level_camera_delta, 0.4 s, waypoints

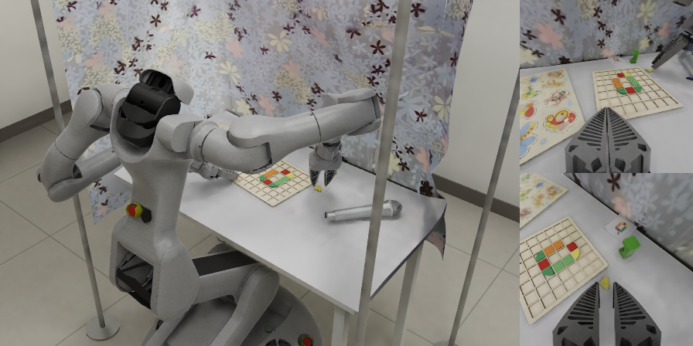R 202 1196 1695, -3 93 37, 100 0 9, 31. L -86 1215 1760, 67 61 42, 53 0 -85, 0. Camera 1234, 0 56 83, 100 0 0

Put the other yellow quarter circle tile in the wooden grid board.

R500498500499499500502 L500502500499499500500
